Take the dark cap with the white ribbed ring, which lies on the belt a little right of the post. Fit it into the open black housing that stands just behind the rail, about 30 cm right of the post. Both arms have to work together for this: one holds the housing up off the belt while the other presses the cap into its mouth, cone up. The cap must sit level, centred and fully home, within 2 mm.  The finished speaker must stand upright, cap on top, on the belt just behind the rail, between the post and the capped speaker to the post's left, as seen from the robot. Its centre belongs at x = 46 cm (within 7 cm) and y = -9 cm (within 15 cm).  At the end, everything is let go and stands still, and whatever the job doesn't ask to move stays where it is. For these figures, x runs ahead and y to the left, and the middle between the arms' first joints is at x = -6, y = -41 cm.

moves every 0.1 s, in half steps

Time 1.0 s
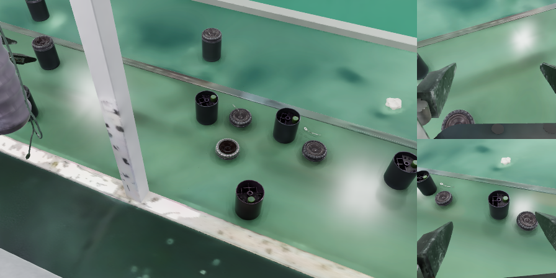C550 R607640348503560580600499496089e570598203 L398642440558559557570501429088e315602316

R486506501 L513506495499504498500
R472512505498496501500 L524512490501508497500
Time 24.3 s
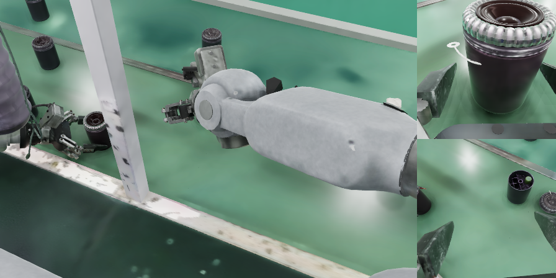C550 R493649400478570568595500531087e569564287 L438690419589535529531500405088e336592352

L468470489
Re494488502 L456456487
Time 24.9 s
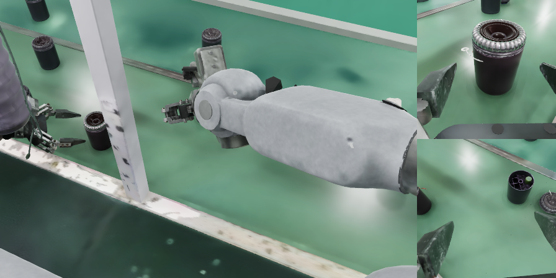C550 R493649400478570567595500531087e568563287 L427681416589535529531500405088e326588340

L487480494
L488484496
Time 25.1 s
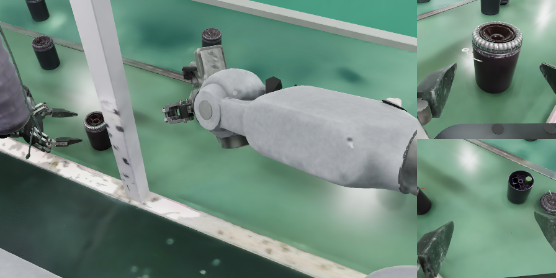C550 R493649400478570568595500531087e568563287 L425679415589535529531500405088e325588338

L488484498
L490486497
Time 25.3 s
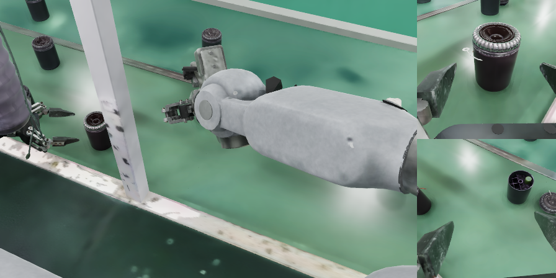C550 R493649400478570568595500531087e568563287 L424678414589535529531500405088e324588337

L493484499
L493484499
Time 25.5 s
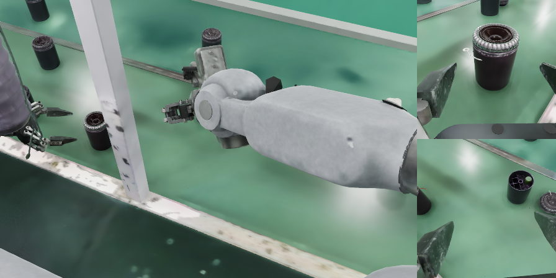C550 R493649400478570568595500531087e568562287 L423677414589535529531500405088e323588335

L491484499
L496490500
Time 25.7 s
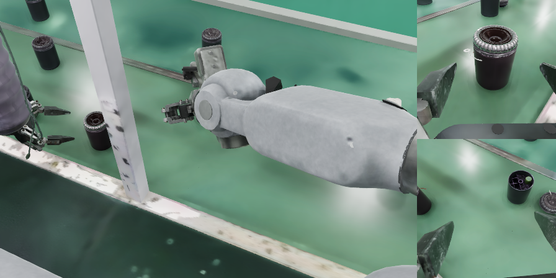C550 R493649400478570568595500531087e568562287 L422676414589535529531500405088e322588334

L501494502
L503496501
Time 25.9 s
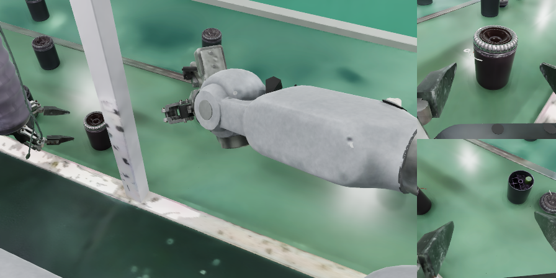C550 R493649400478570568595500531087e568562287 L422676414589535529531500405088e322588334

L503496503
L503496503
L501496502
L501496502
hold
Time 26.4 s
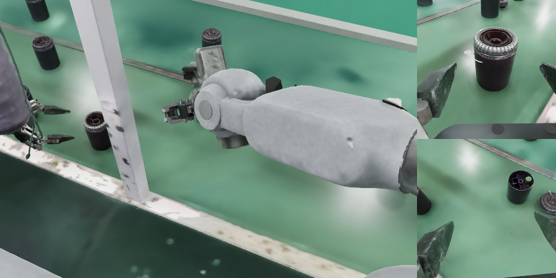C550 R493649400478570568595500531087e568562287 L422676414589535529531500405088e322588334

hold
hold
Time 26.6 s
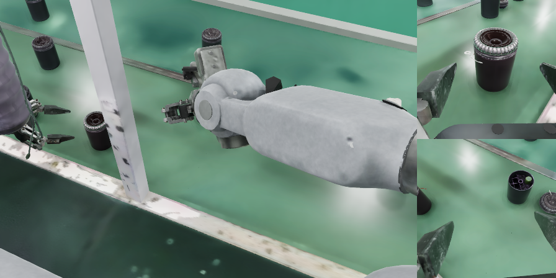C550 R493649400478570568595500531087e568562287 L422676414589535529531500405088e322588334

hold
hold
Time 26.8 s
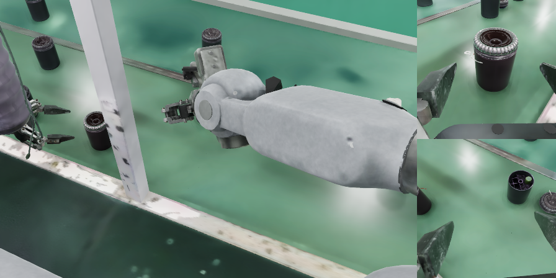C550 R493649400478570568595500531087e568562287 L422676414589535529531500405088e322588334

hold
hold
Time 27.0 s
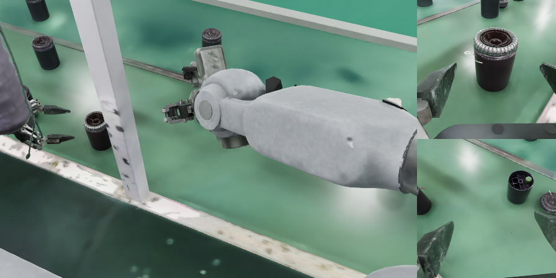C550 R493649400478570568595500531087e568562287 L422676414589535529531500405088e322588334

hold
hold
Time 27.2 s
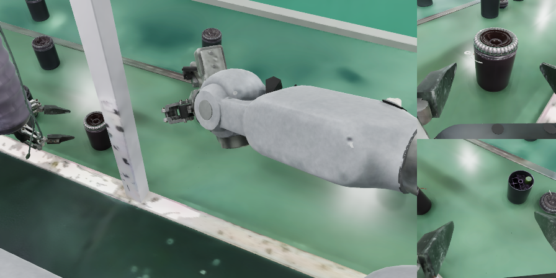C550 R493649400478570568595500531087e568562287 L422676414589535529531500405088e322588334

hold
hold
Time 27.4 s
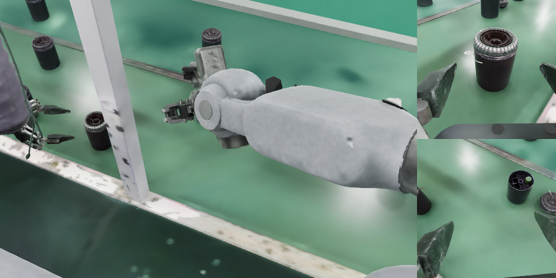C550 R493649400478570568595500531087e568562287 L422676414589535529531500405088e322588334

hold
hold
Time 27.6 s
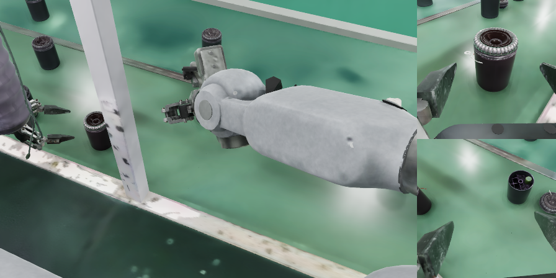C550 R493649400478570568595500531087e568562287 L422676414589535529531500405088e322588334

done
